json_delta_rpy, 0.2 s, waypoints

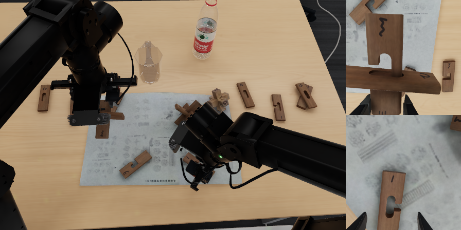R 210 -98 57, 19 18 -96, 83 -55 7, 45. L 310 128 177, -6 -6 -100, 3 100 -6, 28. Camera -1 4 704, 46 -5 -88, -5 -100 3

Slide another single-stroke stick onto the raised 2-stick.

{"right": {"position": {"x": -20.1, "y": -21.7, "z": 5.0}, "rotation": {"roll": -4.0, "pitch": 7.1, "yaw": -8.0}, "grip": 0.52}, "left": {"position": {"x": -2.0, "y": -5.5, "z": -0.8}, "rotation": {"roll": -0.5, "pitch": 0.4, "yaw": -3.6}, "grip": 0.01}}
